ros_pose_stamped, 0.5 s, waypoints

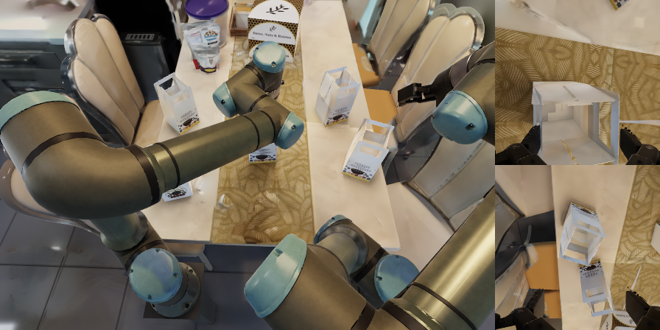R 378 -346 410, 48 2 -88, 0 100 2, 88. L 507 31 210, 28 2 -96, 96 7 28, 87. Camera -146 49 942, 53 3 -85, 3 -100 -2
right_pose: {position: {x: 0.3783, y: -0.3463, z: 0.4105}, orientation: {x: 0.001, y: 0.969, z: 0.009, w: 0.249}}
right_gripper: {position: 0.0876}
left_pose: {position: {x: 0.5070, y: 0.0306, z: 0.2104}, orientation: {x: 0.673, y: 0.726, z: 0.104, w: 0.094}}
left_gripper: {position: 0.0871}

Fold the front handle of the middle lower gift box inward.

left_pose: {position: {x: 0.5238, y: 0.0311, z: 0.1954}, orientation: {x: 0.675, y: 0.735, z: 0.049, w: 0.041}}
left_gripper: {position: 0.0836}
